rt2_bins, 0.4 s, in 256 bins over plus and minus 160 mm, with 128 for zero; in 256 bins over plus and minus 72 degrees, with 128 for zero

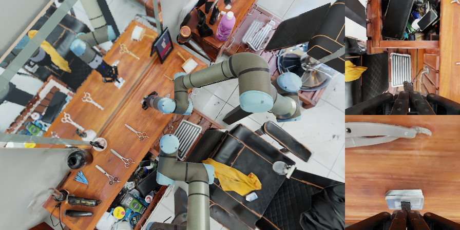R 618 12 33, 57 1 -82, 0 100 1, 0. L 323 161 136, 0 1 -100, 100 1 0, 1. Camera 295 181 1221, 11 -15 -98, -82 -57 0

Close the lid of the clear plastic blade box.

0 135 128 127 128 128 128 254 128 128 128 128 128 128 255
